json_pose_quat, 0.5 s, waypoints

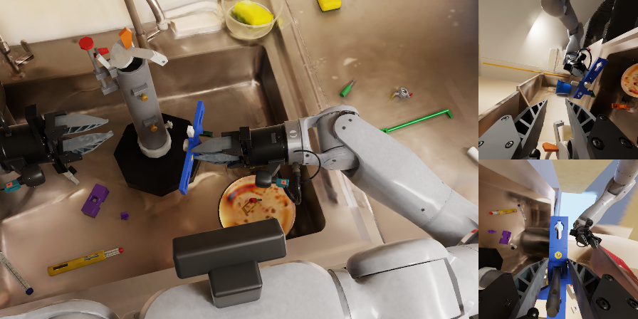R 327 7 336, 14 99 -8, -9 9 99, 30. L 357 147 433, 6 -100 1, -18 -2 -98, 29. Camera -71 19 1115, 43 -9 -90, -21 -98 0
{"right": {"position": [0.327, 0.007, 0.336], "rotation": [0.079, 0.015, 0.733, 0.675], "gripper": 0.030}, "left": {"position": [0.357, 0.147, 0.433], "rotation": [0.042, 0.087, -0.700, 0.708], "gripper": 0.029}}

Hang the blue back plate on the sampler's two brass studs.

{"right": {"position": [0.363, 0.030, 0.304], "rotation": [0.325, -0.041, 0.767, 0.551], "gripper": 0.000}}
